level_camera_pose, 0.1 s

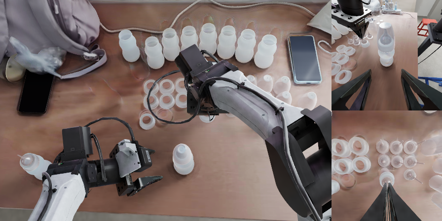R 34 783 368, 0 96 26, 100 1 -4, 5. L -103 750 205, 82 52 25, 29 1 -96, 63. Camera 839, -9 91 42, 100 10 0
R509696342500596526600501496005 L474688301582552525529501404063

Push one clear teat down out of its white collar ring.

R510700340502597522600499496000 L474688301582552525529501404064
